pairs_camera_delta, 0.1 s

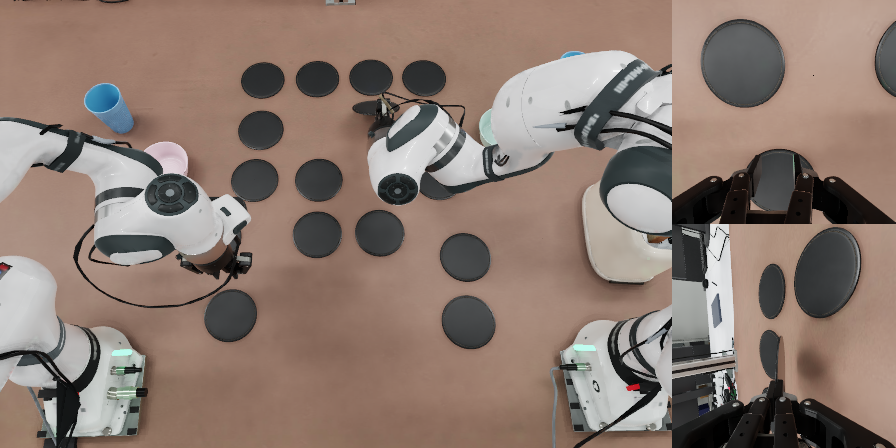R 103 -252 1102, 0 -55 84, 3 84 55, 4. L -228 102 987, 2 40 92, 100 0 -2, 36. Camera 1032, -2 -36 -93

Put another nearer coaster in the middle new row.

R: position x=-6 y=+2 z=+10 rotation rx=+0.7 ry=-1.0 rz=-0.1 grip=-4 | L: position x=+0 y=+0 z=+0 grip=-1
